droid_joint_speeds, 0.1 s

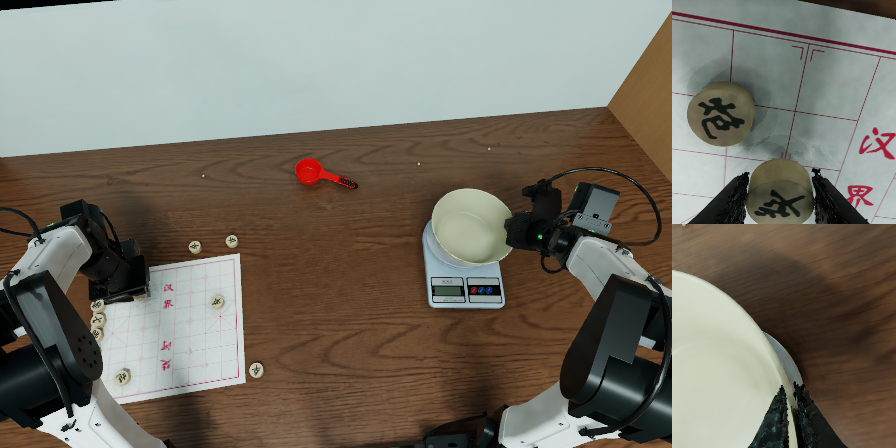R joints -29 99 56 -11 -26 -8, 393 -391 94, 67 12 -73, -13 -95 -28, 6. L joints 19 117 80 -52 1 8, 353 374 34, 1 0 -100, 20 -98 0, 25. Camera 23 -15 813, 50 -3 -87, -10 -99 -2

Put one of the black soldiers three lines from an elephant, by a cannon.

[0.00, 0.00, 0.00, -0.01, 0.00, 0.00, 1.00, 0.00, -0.02, -0.05, 0.06, 0.01, 0.00, 0.76]
